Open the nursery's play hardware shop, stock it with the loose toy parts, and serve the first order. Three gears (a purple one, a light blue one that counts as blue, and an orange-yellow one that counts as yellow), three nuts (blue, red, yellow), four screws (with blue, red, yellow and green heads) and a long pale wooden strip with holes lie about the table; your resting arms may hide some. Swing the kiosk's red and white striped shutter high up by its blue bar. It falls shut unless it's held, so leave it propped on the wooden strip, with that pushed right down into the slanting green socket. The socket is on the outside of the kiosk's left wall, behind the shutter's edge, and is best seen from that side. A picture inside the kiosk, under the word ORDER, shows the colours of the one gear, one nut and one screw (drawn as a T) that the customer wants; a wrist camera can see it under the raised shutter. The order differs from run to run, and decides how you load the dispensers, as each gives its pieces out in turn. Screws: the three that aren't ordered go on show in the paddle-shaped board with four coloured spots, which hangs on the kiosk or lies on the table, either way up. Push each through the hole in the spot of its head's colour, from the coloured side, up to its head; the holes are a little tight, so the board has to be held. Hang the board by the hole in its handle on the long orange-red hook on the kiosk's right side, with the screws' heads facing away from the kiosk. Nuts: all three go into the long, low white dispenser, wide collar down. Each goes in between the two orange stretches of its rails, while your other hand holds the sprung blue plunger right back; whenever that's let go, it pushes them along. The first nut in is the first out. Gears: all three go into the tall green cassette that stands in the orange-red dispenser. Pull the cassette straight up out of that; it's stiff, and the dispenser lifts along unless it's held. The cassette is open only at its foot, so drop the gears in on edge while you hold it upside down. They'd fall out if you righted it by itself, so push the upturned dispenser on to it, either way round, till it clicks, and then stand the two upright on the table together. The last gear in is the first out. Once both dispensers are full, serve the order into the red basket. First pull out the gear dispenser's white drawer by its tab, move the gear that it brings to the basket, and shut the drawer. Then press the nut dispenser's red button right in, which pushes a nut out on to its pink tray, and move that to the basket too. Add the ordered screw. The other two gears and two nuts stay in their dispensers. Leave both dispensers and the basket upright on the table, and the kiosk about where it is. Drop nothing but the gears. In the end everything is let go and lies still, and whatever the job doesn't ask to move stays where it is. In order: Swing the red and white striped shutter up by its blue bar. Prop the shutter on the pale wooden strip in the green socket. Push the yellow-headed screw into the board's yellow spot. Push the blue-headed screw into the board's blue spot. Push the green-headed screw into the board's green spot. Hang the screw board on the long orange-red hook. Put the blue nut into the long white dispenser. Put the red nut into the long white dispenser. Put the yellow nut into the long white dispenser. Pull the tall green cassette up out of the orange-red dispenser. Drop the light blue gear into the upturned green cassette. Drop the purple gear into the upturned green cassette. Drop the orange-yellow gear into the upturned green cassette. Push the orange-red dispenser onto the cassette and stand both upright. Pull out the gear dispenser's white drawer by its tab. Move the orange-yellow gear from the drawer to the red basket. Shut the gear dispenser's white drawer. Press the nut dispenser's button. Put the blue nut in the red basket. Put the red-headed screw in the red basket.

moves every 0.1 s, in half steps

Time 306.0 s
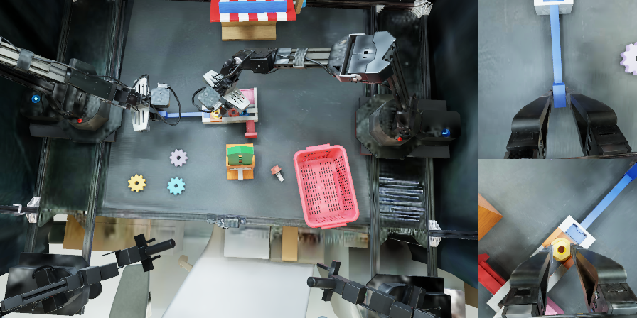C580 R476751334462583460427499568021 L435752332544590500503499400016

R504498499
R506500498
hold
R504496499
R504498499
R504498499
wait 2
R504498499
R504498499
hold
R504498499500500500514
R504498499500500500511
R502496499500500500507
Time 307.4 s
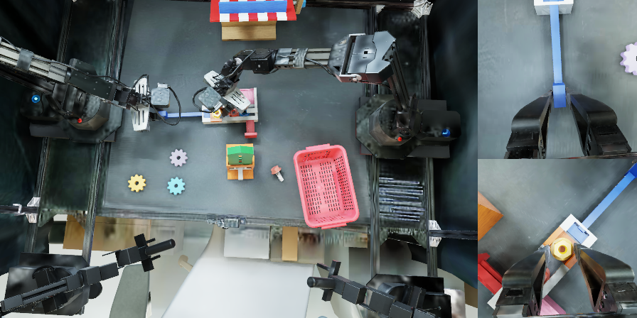C580 R476751334462583460427500568031 L435752332544590500503499400016

R500494500
R500494500
R500494500
R498494501
R500494500
R500494500
R498494501
R500488500
R498480501
R497464500
R497450500
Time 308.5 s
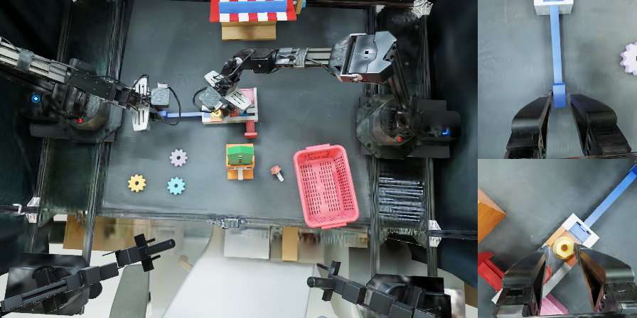C580 R477750333464584459426501568031 L435752332544590500503499400016

R492446503 L503500500
R492454503 L507500500
R496452501503500508500 L516500498
R498446501501502509500 L524500500
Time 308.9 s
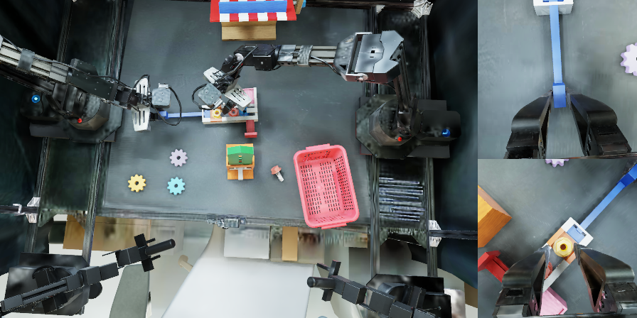C580 R477743333462583460426499568031 L435753332543590500503499400016

R506418498503502515500 L534500500
R516402495505500516500 L540498501
R525382494505500521500 L541498502
R533372491506500523500 L538498502
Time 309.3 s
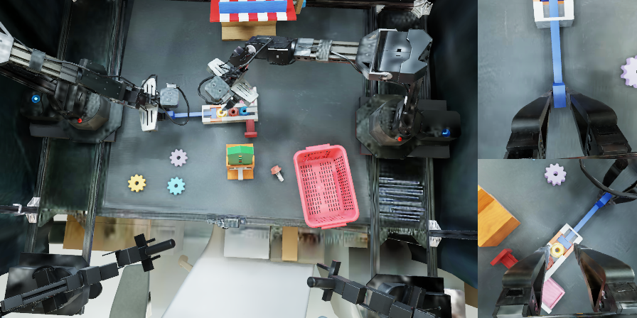C580 R480727332454580462427490567031 L441753332543590500503499400016

R537380490505502521500 L530498500
R541388488504500519500 L524498500
R533420491503500515500 L516498501
R527446493503500510500 L510500500
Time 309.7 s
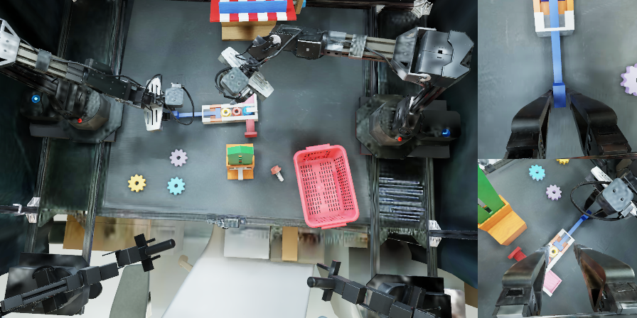C580 R486709330445576464428480567031 L444753332543590500503499400016

R515474497 L507498500
R507490500 L508498501
R501500502 L507500500501500502519
L506500501501500502519
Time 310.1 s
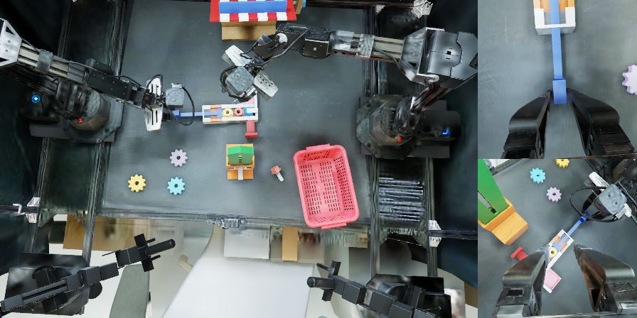C580 R487706330444575464429478567031 L443754332541591501504499400026

L508496501502500499514
L514488499501502494500
L518488497500502493500
L518488497500502493500
L518488497500502493500
L516488498500502493500
L516488498500502493500
